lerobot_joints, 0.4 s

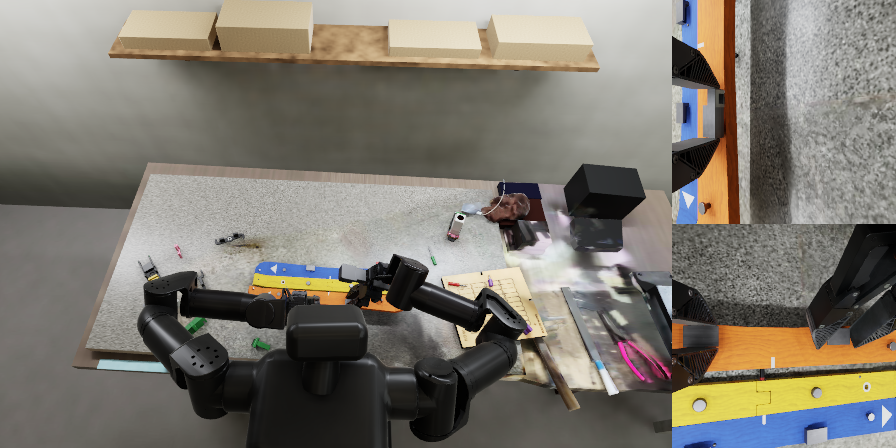R joints 129 -131 -116 -132 -20 68 48, 345 -62 73, 1 42 -91, 100 -2 0, 20. L joints -66 49 -99 -136 -65 3 -85, 346 85 73, 50 -1 -86, 2 100 0, 46. Camera -151 -37 1344, 53 2 -85, 5 -100 0
{"right_j1.pos": 129.4, "right_j2.pos": -130.7, "right_j3.pos": -116.3, "right_j4.pos": -131.7, "right_j5.pos": -19.9, "right_j6.pos": 68.2, "right_j7.pos": 48.0, "right_grip.pos": 19, "left_j1.pos": -66.5, "left_j2.pos": 49.2, "left_j3.pos": -98.9, "left_j4.pos": -136.3, "left_j5.pos": -65.2, "left_j6.pos": 2.7, "left_j7.pos": -84.7, "left_grip.pos": 44}

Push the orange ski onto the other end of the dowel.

{"right_j1.pos": 132.1, "right_j2.pos": -130.0, "right_j3.pos": -115.9, "right_j4.pos": -133.0, "right_j5.pos": -19.7, "right_j6.pos": 67.9, "right_j7.pos": 45.8, "right_grip.pos": 0, "left_j1.pos": -64.2, "left_j2.pos": 49.1, "left_j3.pos": -100.5, "left_j4.pos": -136.9, "left_j5.pos": -68.3, "left_j6.pos": 4.2, "left_j7.pos": -84.8, "left_grip.pos": 1}
